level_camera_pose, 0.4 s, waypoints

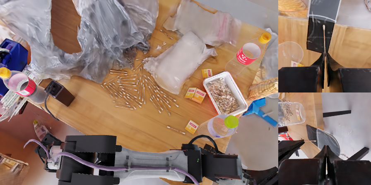R 354 736 -43, -39 56 73, 50 79 -35, 0. L 229 720 -5, 56 83 -2, -36 22 -91, 3. Camera 758, 0 95 31, 100 0 0
R588684239461556573550579465000 L557680249556583498464522409003

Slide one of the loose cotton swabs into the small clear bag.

R590685239463559572553577465000 L563684247555583498464522409000
